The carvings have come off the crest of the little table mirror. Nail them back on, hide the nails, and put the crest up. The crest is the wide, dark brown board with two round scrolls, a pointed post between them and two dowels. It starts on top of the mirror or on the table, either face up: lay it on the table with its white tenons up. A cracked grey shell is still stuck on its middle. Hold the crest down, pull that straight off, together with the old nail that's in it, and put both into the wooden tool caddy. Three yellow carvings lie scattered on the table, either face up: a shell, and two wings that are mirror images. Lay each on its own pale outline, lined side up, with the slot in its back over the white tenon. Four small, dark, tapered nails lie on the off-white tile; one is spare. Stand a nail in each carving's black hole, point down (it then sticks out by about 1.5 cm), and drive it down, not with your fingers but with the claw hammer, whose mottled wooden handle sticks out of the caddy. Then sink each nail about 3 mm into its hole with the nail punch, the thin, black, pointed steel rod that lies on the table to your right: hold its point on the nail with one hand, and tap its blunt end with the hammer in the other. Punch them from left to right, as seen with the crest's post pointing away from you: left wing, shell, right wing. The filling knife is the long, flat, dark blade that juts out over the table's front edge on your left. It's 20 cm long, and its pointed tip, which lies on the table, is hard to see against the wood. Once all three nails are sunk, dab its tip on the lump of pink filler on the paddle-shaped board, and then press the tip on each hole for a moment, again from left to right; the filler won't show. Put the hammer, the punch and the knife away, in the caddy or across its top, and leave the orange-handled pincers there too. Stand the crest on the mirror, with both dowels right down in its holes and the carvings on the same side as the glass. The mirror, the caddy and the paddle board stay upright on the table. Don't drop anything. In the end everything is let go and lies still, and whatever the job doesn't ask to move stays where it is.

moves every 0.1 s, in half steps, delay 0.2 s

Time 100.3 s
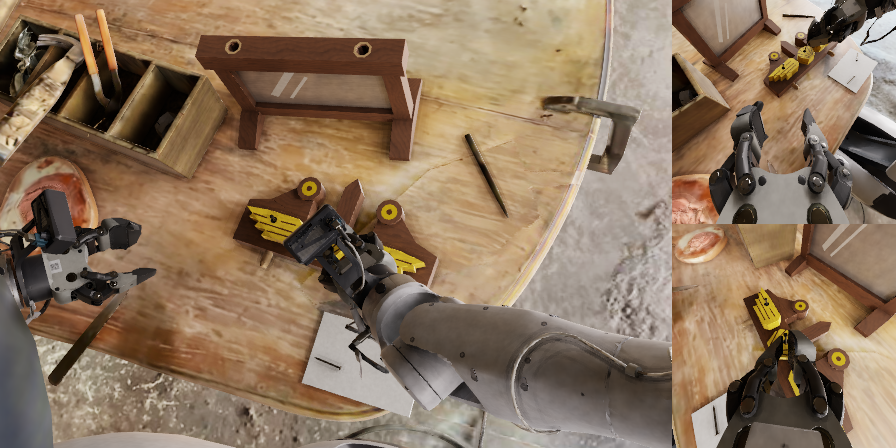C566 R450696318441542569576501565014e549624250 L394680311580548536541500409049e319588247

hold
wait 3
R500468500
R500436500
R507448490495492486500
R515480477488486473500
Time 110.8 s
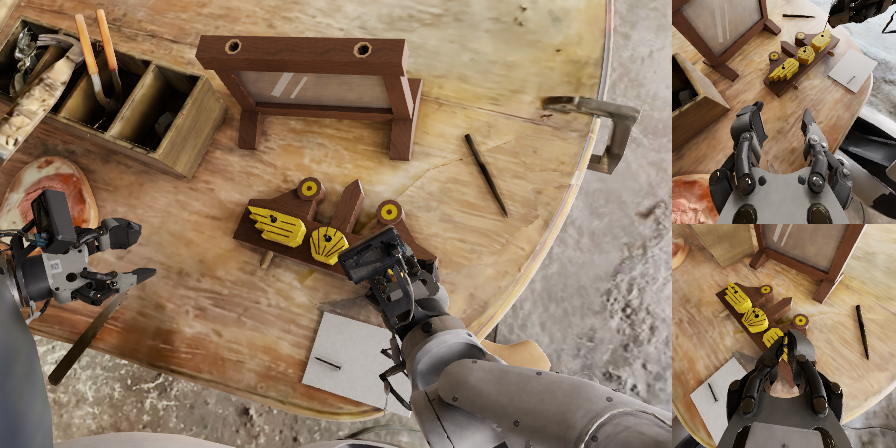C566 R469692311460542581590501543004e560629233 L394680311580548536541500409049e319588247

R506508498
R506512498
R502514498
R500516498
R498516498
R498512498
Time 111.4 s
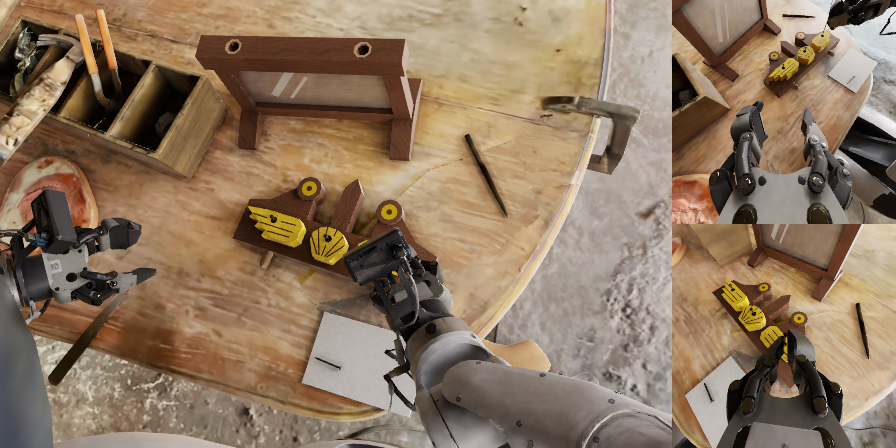C566 R470694311461542582590501543004e560630232 L394680311580548536541500409049e319588247

R496506498
R496502498
R498502498
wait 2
R498502498500500500514 L489480521496494500495
R498500498500500500511 L480460539490488501495
R500500500500500500508 L475446554492486500500
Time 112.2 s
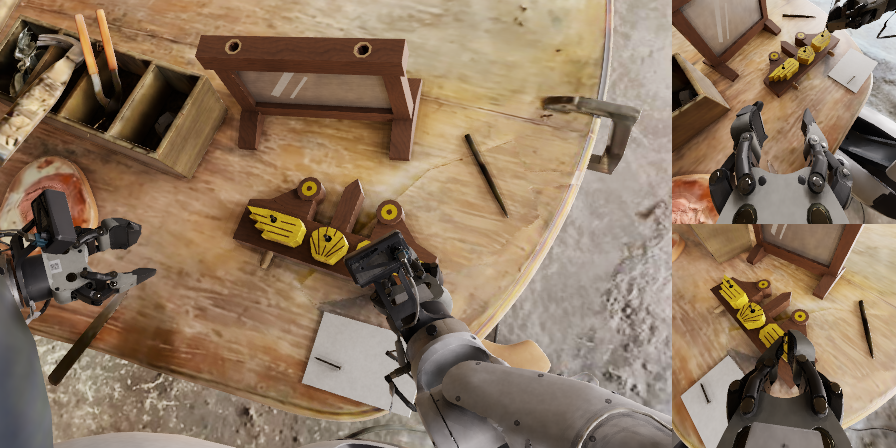C566 R470696311460542582590501543006e559631232 L394680312579549536542498409048e319587246

L484460537496492500500
L482462537494490500500
L479458543490488501500
L475446554492486500500
L482464537496492500500
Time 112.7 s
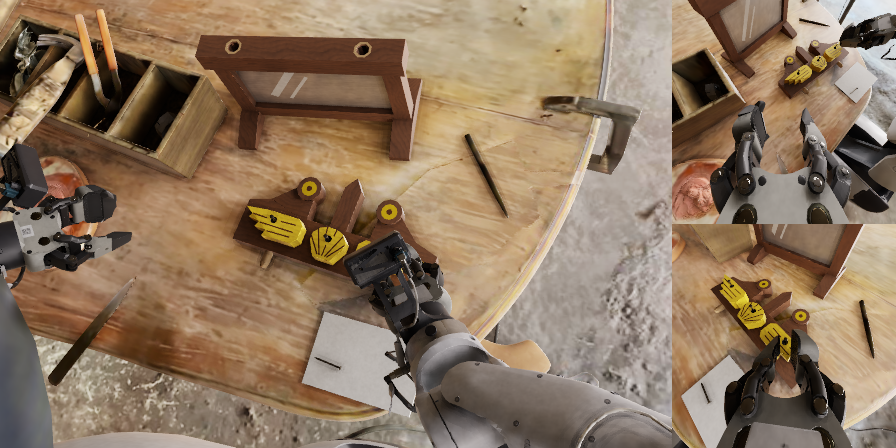C566 R470696310460542582590501543014e560630232 L388670322575553539551490415045e318586242

R500470500 L482472531496494500500
R500440500 L478474535492492502500
R500448502 L486476531496492502500
R524470495498494498500e526478474 L486476531496492500500
R545484483492490495500e539464457 L478476535492490500500
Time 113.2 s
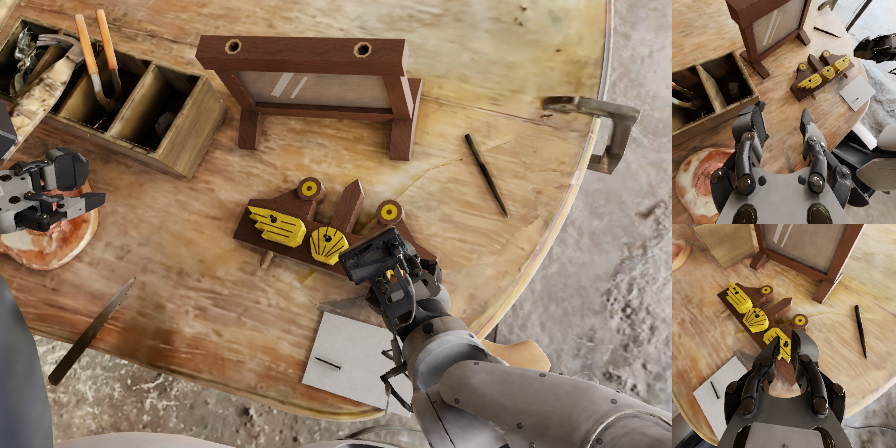C566 R470688310460542582590501544014e563627231 L383662331571556542558486420045e318585241

R563482484492490493500 L471470548492490500500
R561480484494488492500 L471472548492490500500
R563482482494488492500 L469476550492488500500
R563482482494488492500 L469480550490488501500
R563482482494490492500 L467484550490488501500
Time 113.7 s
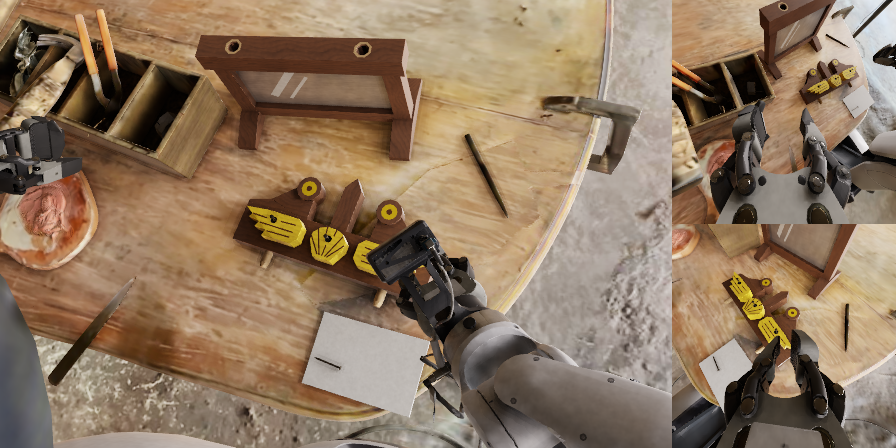C566 R480685306453549574585501553014e570618223 L377657339567560543565480426045e319586243

R563482484494490492500 L467486550492488500500
R561482482492488493500 L465488548490488501500
R563482484491488491500 L465490548490488501500
R563482484494490492500 L463492550490488501500
R561482484494490492500 L463494550490488501500
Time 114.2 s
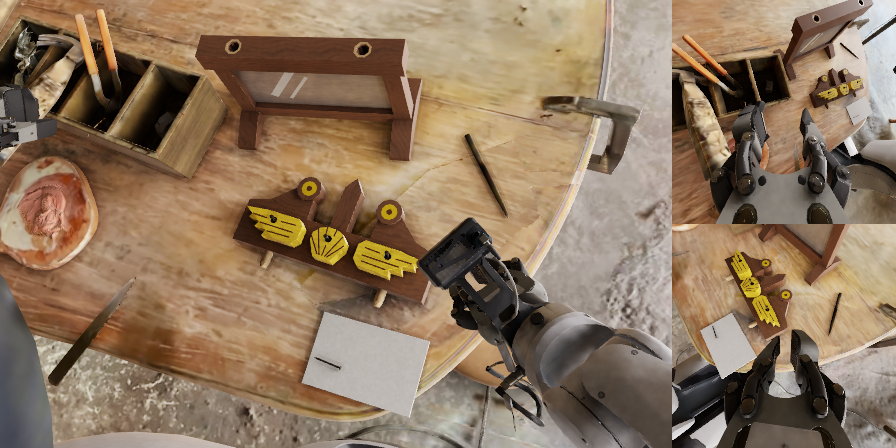C566 R493681300447557563577501564014e576608211 L368654351562565544572474436045e320588250

R563484484494490492500 L463496550490486501500
R563480486496490492500 L463498548490486501500
R544488495498496494500 L463502546488486501500
R520494505 L461504546488486501500
L461508546488486501500
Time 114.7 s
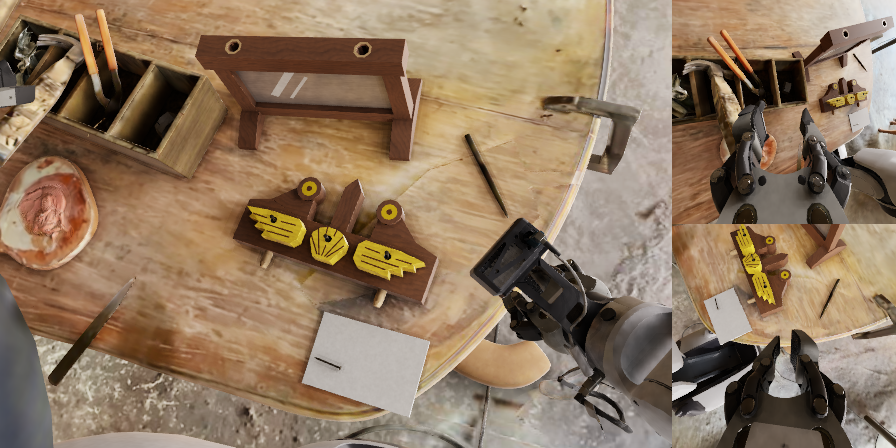C566 R507677295445564553570500572014e578602200 L357654363556571543580467450045e323590261

L461512544488484501500
L462518540486484501500
L462524536484482503500
L464536528482480503500e527528540
L467544520482480501500e528530536
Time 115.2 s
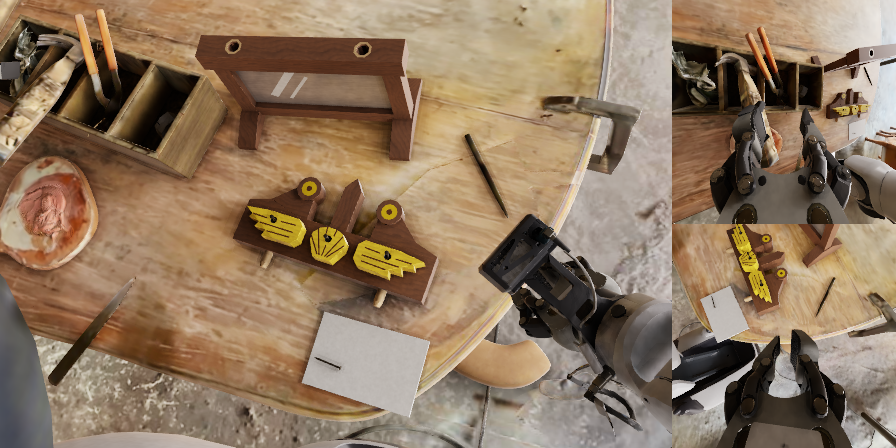C566 R508677295445564554570500572014e578602199 L347658374549577542587463466045e329593271

L475550510484482499500
L482542503486484501500
L488536499488488501500
L494522498494494500500
L494520498494496500500
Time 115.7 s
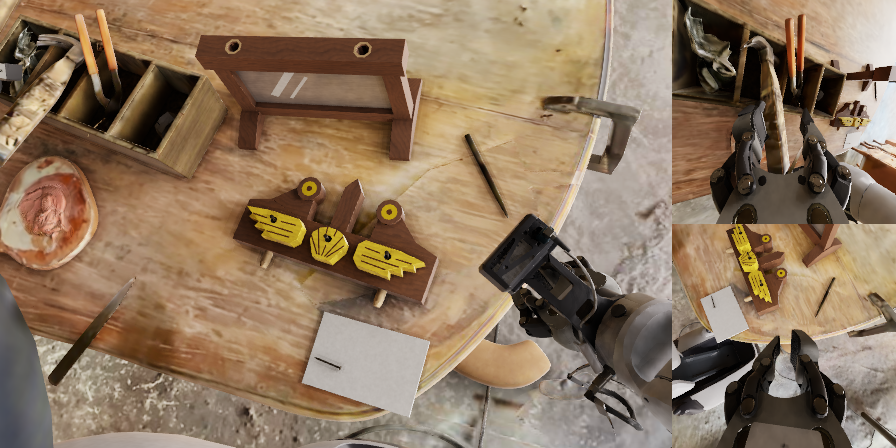C566 R508677295445564554570500571014e578602199 L341668376542582538590460484045e334597279

L494520498494494500500
L496520498494494500500
L496516498494496500500
L496516498494496500500
L496516498496494500500
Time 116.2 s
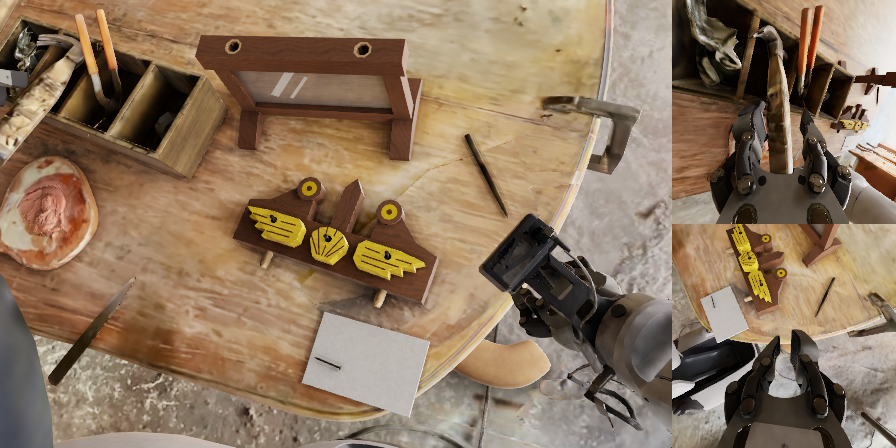C566 R508677295445564554570500571014e578602199 L339672376541584536591460490045e336599281

L496516498496494500500
L498512498
L500508498
L500504498
hold
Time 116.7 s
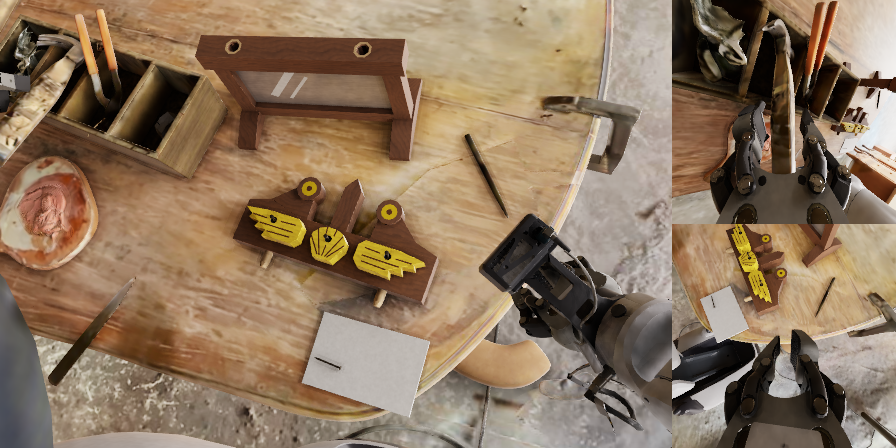C566 R508677295445564554570500571014e578602199 L339674376539585535592460494045e337600282

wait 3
L507512516502500504500
L514524533506500506500
L520530539508502505500
L514528531508502505500
L509520521506500504500
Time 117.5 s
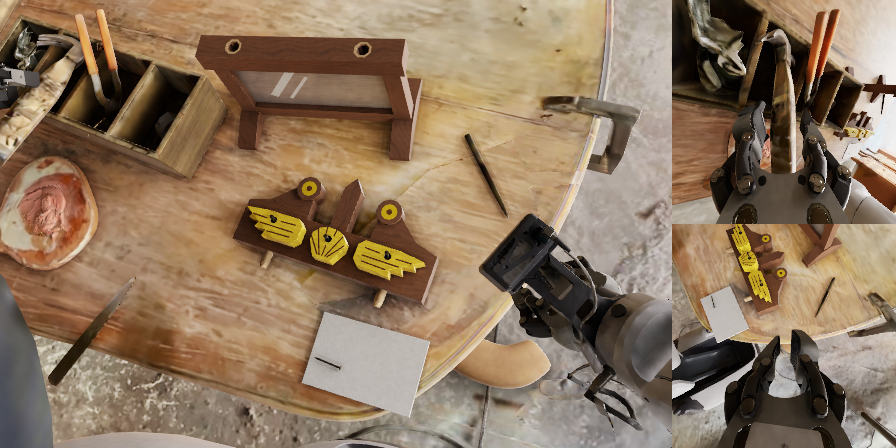C566 R508677295445564554570500571014e578602199 L341678381537584539593463492045e340602285

L507520512
L506520508
L506520508
L506516508
L506514506
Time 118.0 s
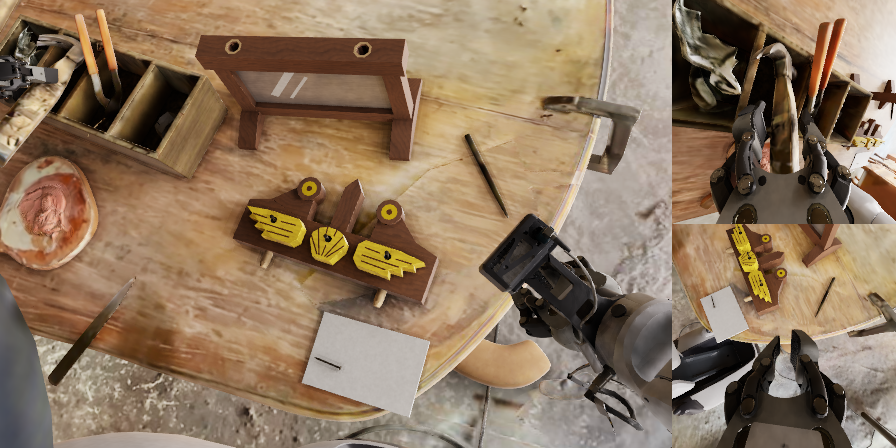C566 R508677295445564554570500571014e578602199 L343683385536584541593465491045e346606289

L504510504
L504510502
L504512502e506508502
L504510502
L502506500
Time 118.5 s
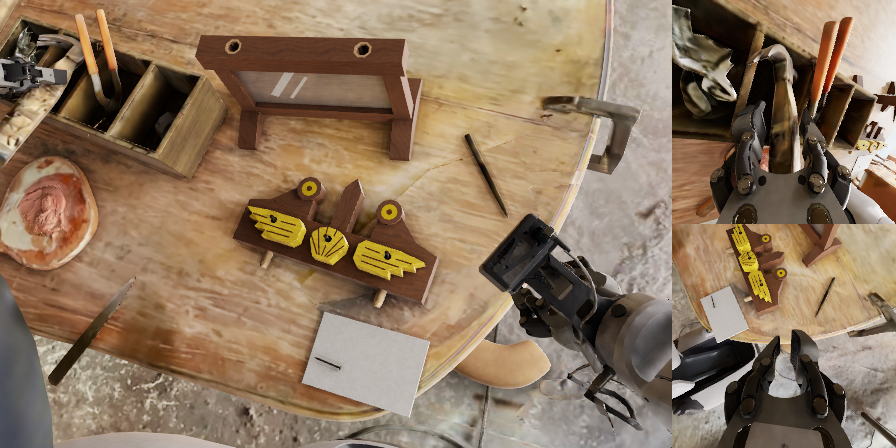C566 R508677295445564554570500571014e578602199 L344686386536584541593465491045e350608291

hold
L500504498500500502460
L500504498500500502460
L498502498500500502461
L496502498500500502461
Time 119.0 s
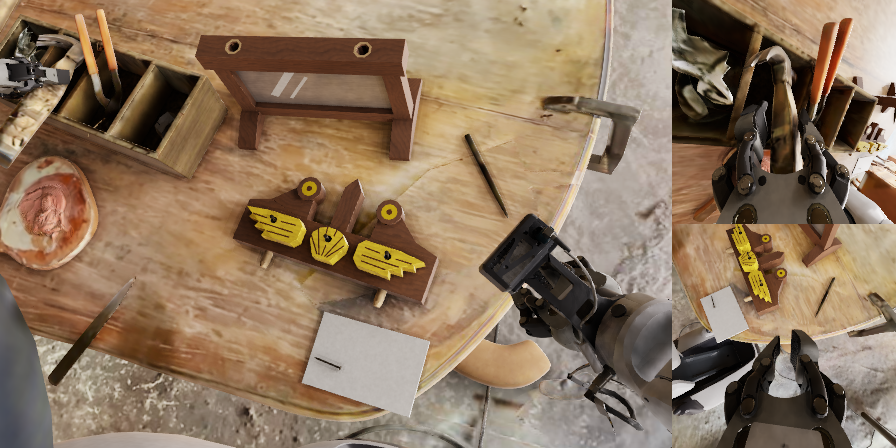C566 R508677295445564554570500571014e578602199 L345686386536584542593465491039e351609291

L496502498500500500461
L496502498
L496502498
L496502498
L496502498
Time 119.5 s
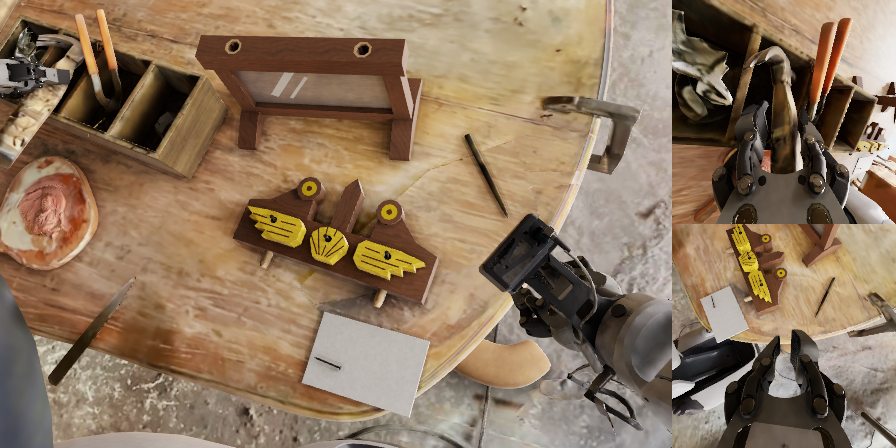C566 R508677295445564554570500571014e578602199 L345686386536583542593464490039e350609291

L496502498
L496502498
L496502498
L496502498
L496502498
L496502498
L498502498
L496502498
L496502498
L496502498
L496502498
L496502498
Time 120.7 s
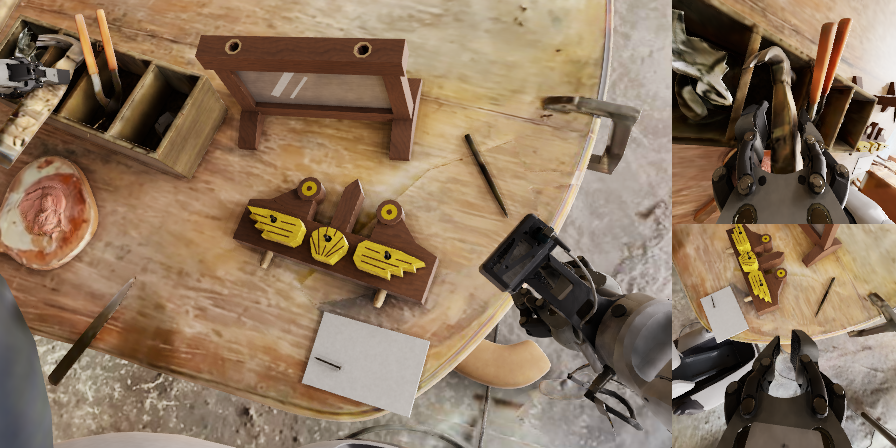C566 R508677295445564554570500571014e578602199 L345686386536583542593464491039e349608291

L494490494
L489478489
L487468487
L487464491500500500465
L496472500502500500466
L506480508504502498466
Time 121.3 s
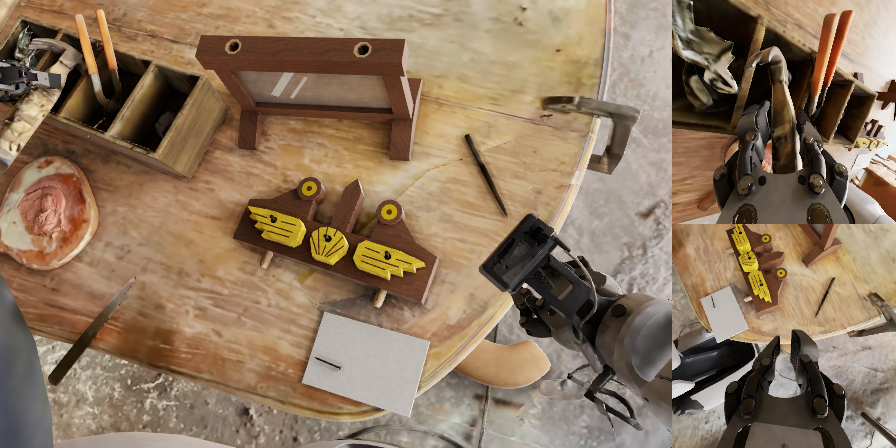C566 R508677295445564554570500571014e578602199 L342683382534585540594466492034e344606287

L509486509
L507486510
L509486511
L509486509
L506490508
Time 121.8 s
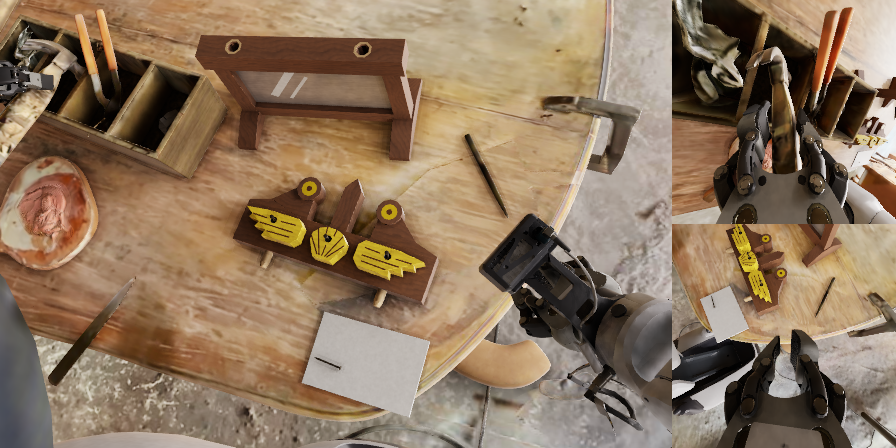C566 R508677295445564554570500571014e578602199 L342682382535585539594466492034e343605287

L504494506
L500496504
hold
hold
hold
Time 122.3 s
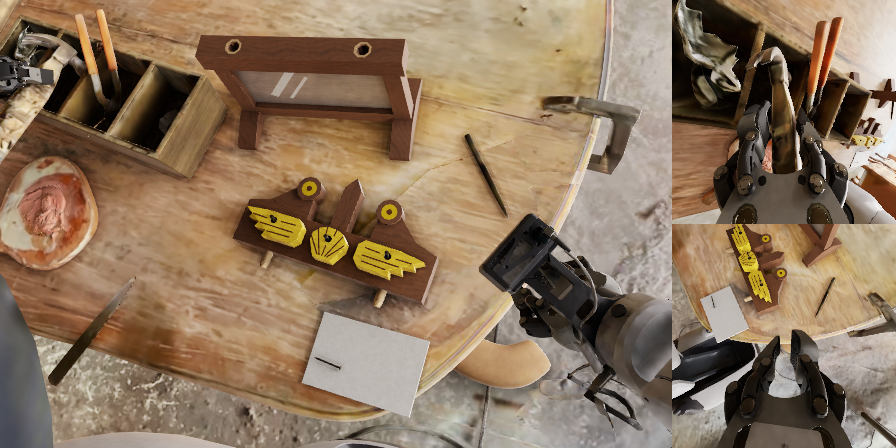C566 R508677295445564554570500571014e578602199 L343681383535584541593465491034e342603286

L487464491
L473428482
L463408478504500502490
L468408474506502502490
L502436466510516503490
L524460462516524507490
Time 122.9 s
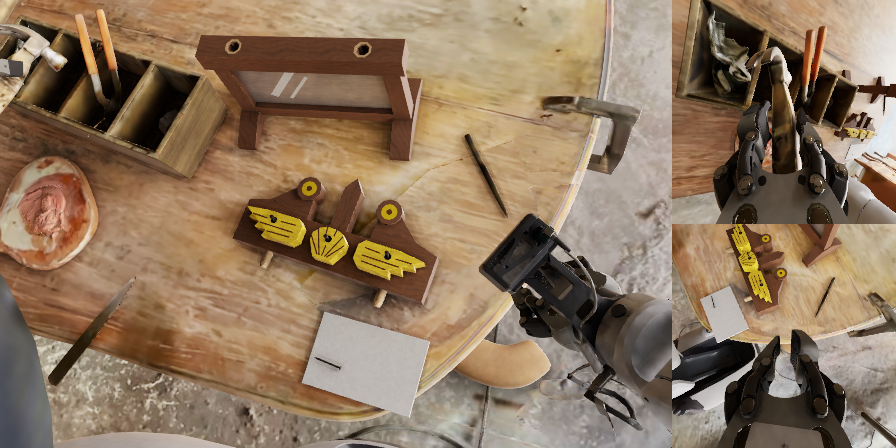C566 R508677295445564554570500571014e578602199 L338668380535584541593465490034e335598280

L544488459516528507490
L546500459516528507490
L545510457515528509490
L544508459515526509490
L546508459515526509490
